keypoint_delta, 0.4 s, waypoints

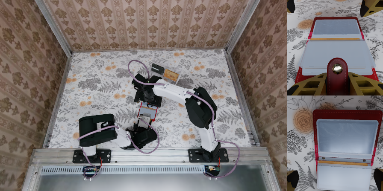R -6 887 451, -8 99 15, 97 11 -21, 94. L -20 937 367, 20 42 88, 97 3 -24, 21. Camera 954, -3 87 49, 100 3 0

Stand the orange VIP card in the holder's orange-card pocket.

R496514497504503504512498497 L501499499482499505522501495
